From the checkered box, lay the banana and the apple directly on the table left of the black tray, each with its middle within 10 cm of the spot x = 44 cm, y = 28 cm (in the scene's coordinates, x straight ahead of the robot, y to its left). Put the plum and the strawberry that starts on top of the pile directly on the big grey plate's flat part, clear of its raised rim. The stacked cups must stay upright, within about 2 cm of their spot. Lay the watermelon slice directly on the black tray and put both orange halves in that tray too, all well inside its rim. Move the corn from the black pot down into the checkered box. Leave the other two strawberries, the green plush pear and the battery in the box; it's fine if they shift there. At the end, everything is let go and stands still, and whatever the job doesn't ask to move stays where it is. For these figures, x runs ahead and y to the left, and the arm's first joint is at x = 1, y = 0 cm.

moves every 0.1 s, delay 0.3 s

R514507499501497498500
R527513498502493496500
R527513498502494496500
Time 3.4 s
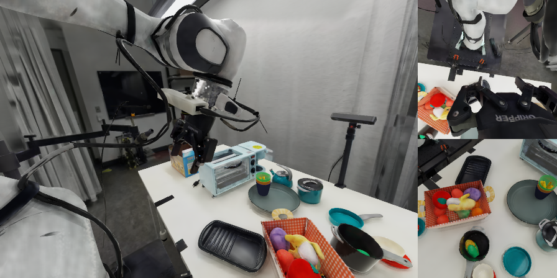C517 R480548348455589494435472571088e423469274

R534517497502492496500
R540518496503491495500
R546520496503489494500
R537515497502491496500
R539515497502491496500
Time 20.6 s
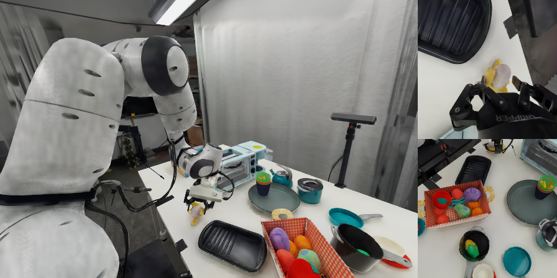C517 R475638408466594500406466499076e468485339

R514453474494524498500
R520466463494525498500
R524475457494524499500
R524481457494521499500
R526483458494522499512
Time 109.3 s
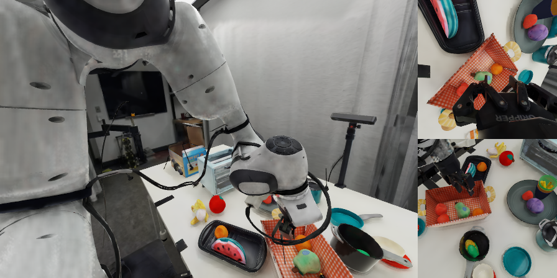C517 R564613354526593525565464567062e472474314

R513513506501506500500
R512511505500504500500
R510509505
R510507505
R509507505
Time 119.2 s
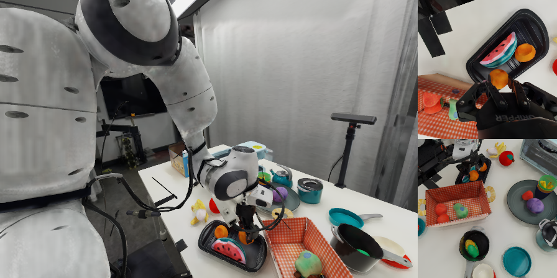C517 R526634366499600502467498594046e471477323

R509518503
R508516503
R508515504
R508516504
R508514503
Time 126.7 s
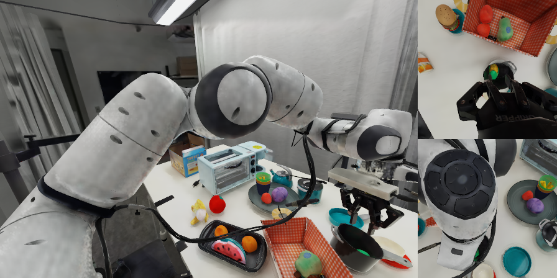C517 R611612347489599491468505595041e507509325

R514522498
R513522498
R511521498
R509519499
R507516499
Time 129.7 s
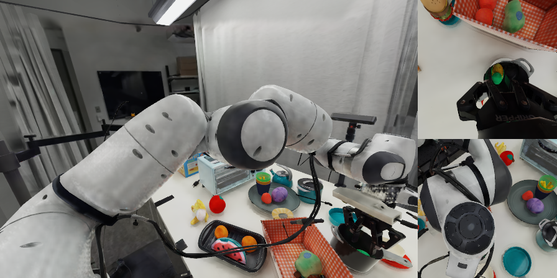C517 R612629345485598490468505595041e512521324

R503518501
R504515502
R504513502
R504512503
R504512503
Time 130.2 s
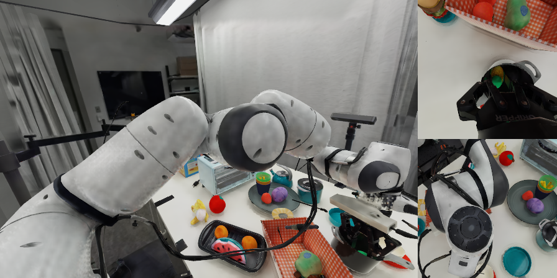C517 R611635345486598490468505595041e513522325

R504513503
R504513503
R504513503
R504513503
R504512503
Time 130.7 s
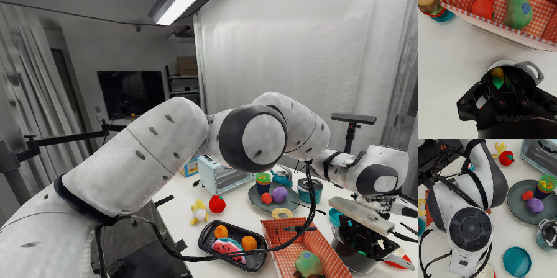C517 R611636345486598490468505595041e513523325

R504510503
R504510503
R503509503
R503508503
R501506502
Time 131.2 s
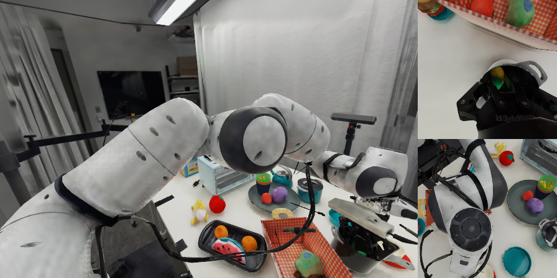C517 R611638345486599490468505594041e513524325

R501506502
R500506501
R500505501
R500505501
R499505500
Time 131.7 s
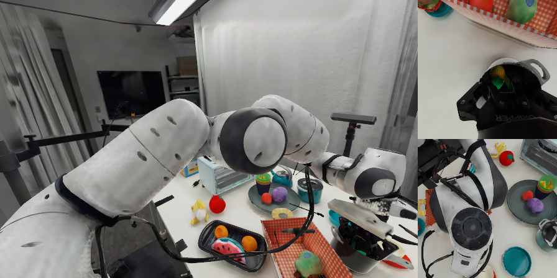C517 R612638345488599490467506594041e513524325

R499505500
R499505500
R499505500
R499505500
R499505500
R499505500
R499505500500499500481
R499505500500499500481
R499505500500499500482
R499505500500499500484
R499505500500499500485
R499505500500499500485
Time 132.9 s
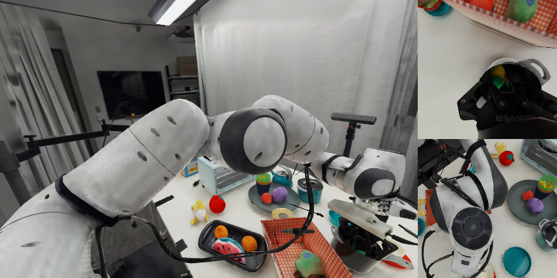C517 R612639346488599490467506594038e513524326

R499505500
R499505500
R499505500
R499505500
R499505500
R499505500
R499505500
R499505500
R499505500
R499505500
R499505500
R499505500
R499505500
R499505500
R499505500
R499505500
R499505500
R500500500
R501495499
R502488500
R502480500
R504470501
R505460501
R506448500
R506438497
R504426495
R502418493499501502490
R482423496501504501490
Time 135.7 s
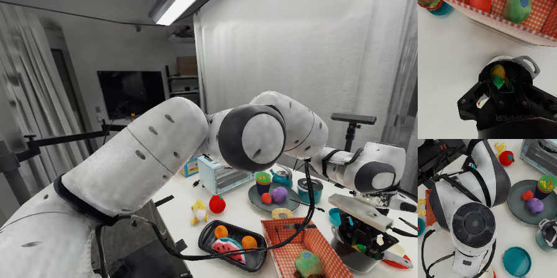C517 R614633348490599491467505594038e512522325

R462431499503507500490
R446451501504507501490
R436466502504507501490
R433477502504506500490
R447483498503505500490
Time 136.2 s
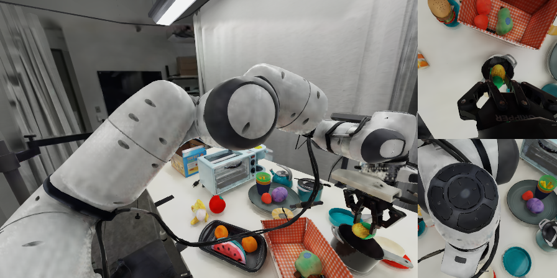C517 R613612350490599494470503595037e508511324

R448486497503505500490
R449487498504506499490
R446488500505507499490
R456486499504505499490
R454488500504505499490
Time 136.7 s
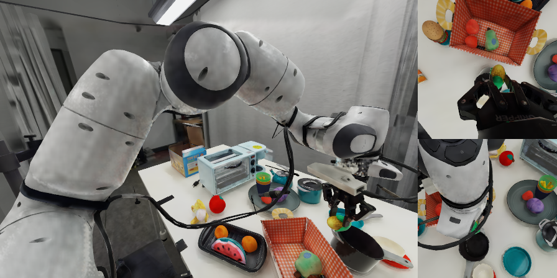C517 R594609353490600498476499597037e495494323

R453490501505506498490
R449494503506507498490
R459492501505505498490
R459497502506506498490
R460502503507507498490
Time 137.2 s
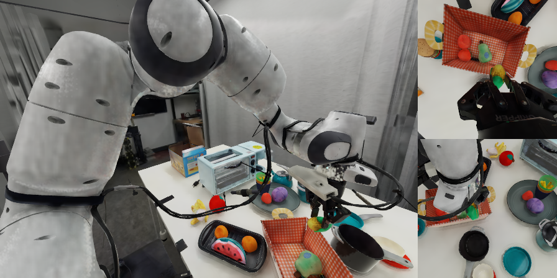C517 R582610355492600503481496598037e488486321

R456509504507508498490
R465504503505506498490
R470509503506506498490
R475514504507506498490
R476520504507507498490
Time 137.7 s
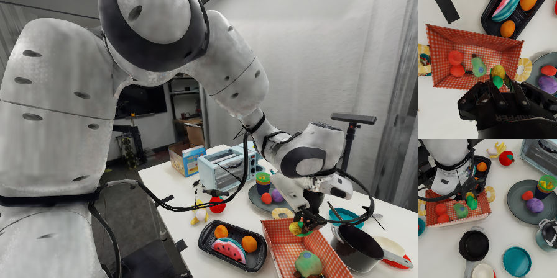C517 R567618357495599510490490599037e482481319

R482514502506504498490
R490516500505502498490
R497516500505502498490
R500516500505501498490
R502515501504501498490
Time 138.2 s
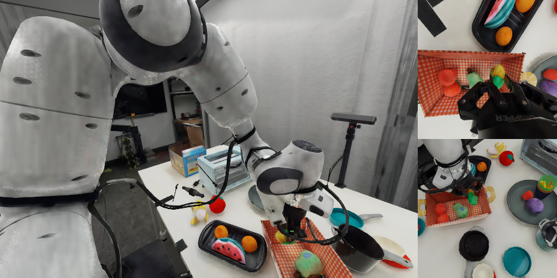C517 R559626358497599516498484599037e481481320

R503510502503500499490
R503507503503499499490
R504504504503498499490
R505503504503497499490
R506502504502497499490
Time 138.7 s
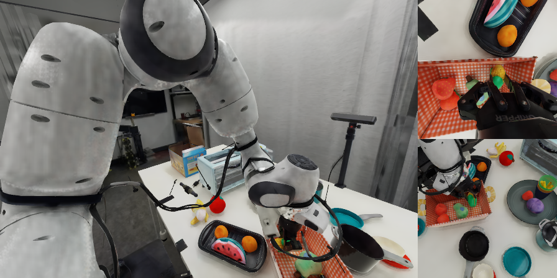C517 R557634357500598518503482598037e485484322

R507502504502497499490
R507503505502498499490
R508501506503498499490
R508500506503497499490
R508500506502497499490
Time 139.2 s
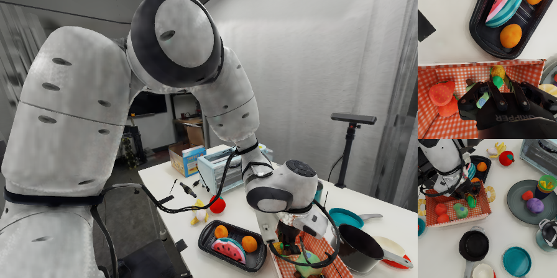C517 R556638357500598518503482598037e487485322

R508500506502497499490
R508500506502497499490
R508500506502497499490
R507500505
R506500505501499500514
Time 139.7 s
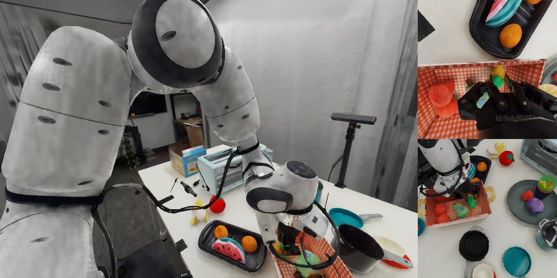C517 R556638357500598519503481598037e487486322

R505500504501499500513
R503500503501499500513
R501499501500500500505
R500496499
R499495499
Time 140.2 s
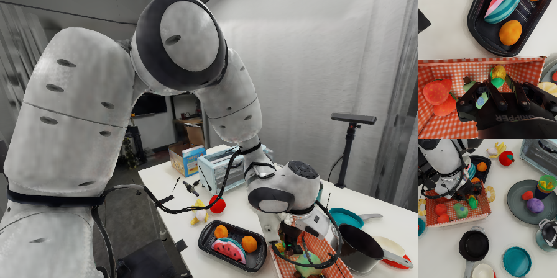C517 R558638358500598520501480598048e488486322

R499495499
R498495498
R498495498
R498495498
R498495499
R497496499
R496497499
R495499499
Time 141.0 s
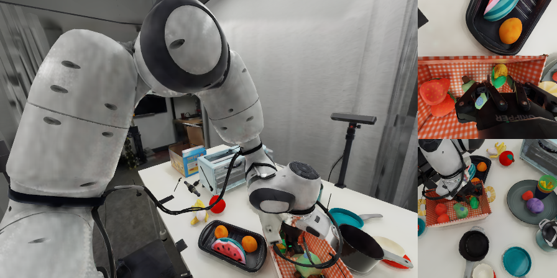C517 R559638358500598521500479598050e489487322

R495500499
R497500500
hold
hold
hold
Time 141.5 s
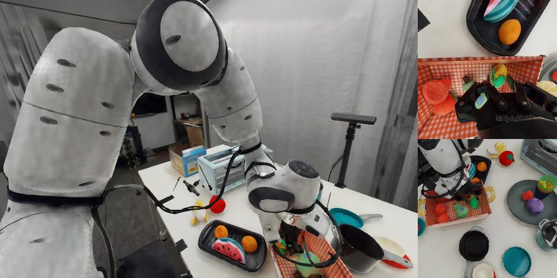C517 R558638358501598521501479598050e488486322

hold
R500487497
R500474494
R500455490
R499441487
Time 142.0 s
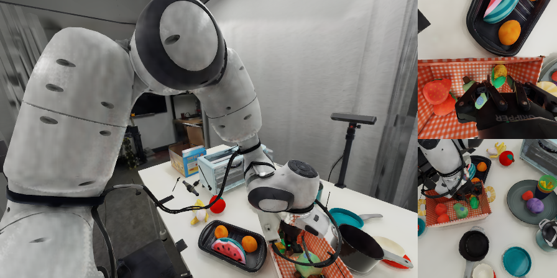C517 R558637358500598520501480598050e487485322

R500432483500500500538
R500428480499500500538
R501430476496500501535
R503432473493500501526
R507436471491500500517
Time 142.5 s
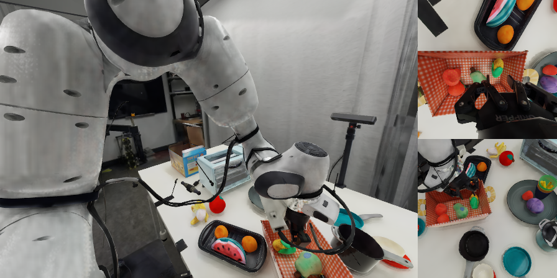C517 R561618353500598519501481598062e478477314

R511438470490500500508
R516439471489500500500
R519439471489500500500
R517457482492500499500
R513476492495500499500
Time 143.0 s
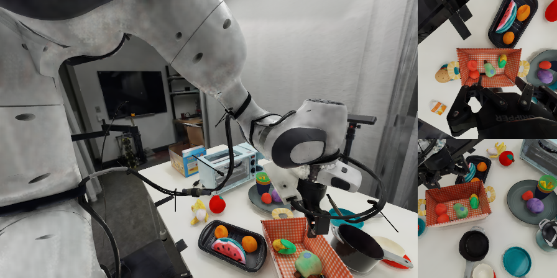C517 R562596342499600508501492600088e466470304

R508492499
R506500502
R507501503
R507501504
R507501504
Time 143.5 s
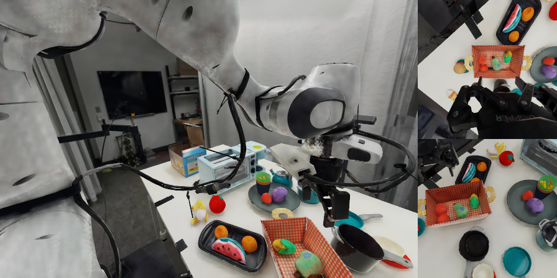C517 R565583335500600501502499600088e461468299

R506501504
R505502503
R503502502
R502501500
hold
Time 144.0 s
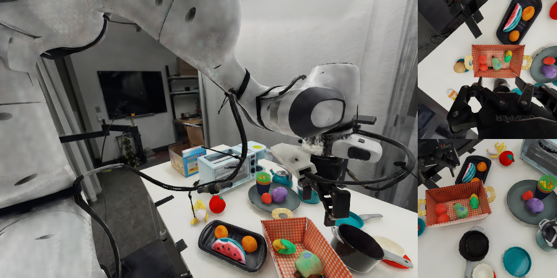C517 R566583336500600500501500600088e462468300

hold
R499499499
hold
hold
hold
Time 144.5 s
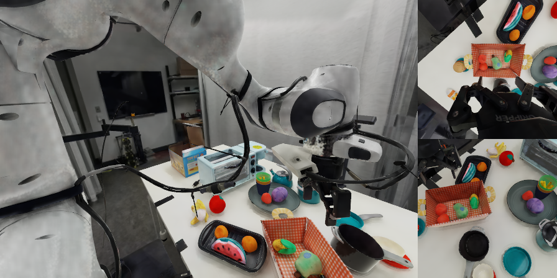C517 R567584336500600499501501600088e463469301

hold
hold
hold
hold
hold
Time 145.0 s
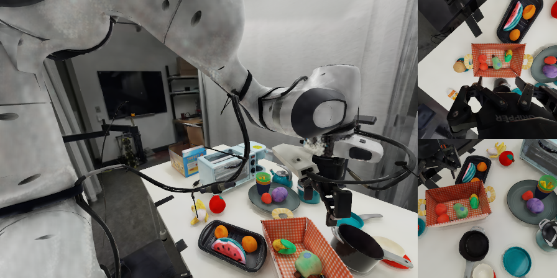C517 R567584336500600499501501600088e463469301

hold
hold
hold
hold
hold
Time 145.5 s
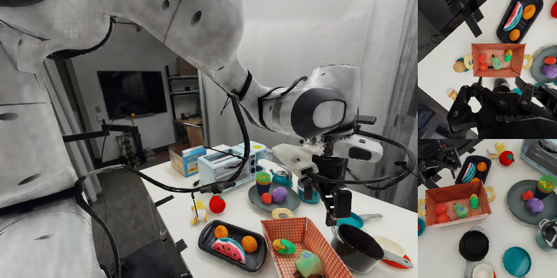C517 R567584336500600499501501600088e463469301

done
